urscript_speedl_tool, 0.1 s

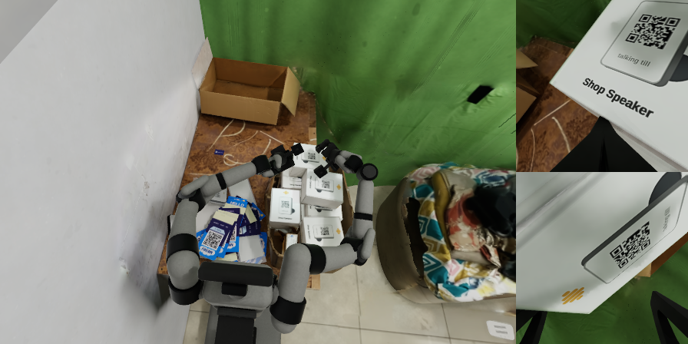R 313 970 680, -26 73 63, -69 -60 40, 85. L 172 987 679, 58 58 57, 43 38 -82, 0. Camera 1298, 2 86 51, 100 -2 0

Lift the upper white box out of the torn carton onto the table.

speedl(in_tool([-0.030, 0.049, -0.055, -0.04, -0.06, -0.04]), a=5) # right
rq_move(15) # right
speedl(in_tool([0.054, -0.032, -0.039, 0.03, 0.02, 0.02]), a=5) # left
rq_move(255) # left
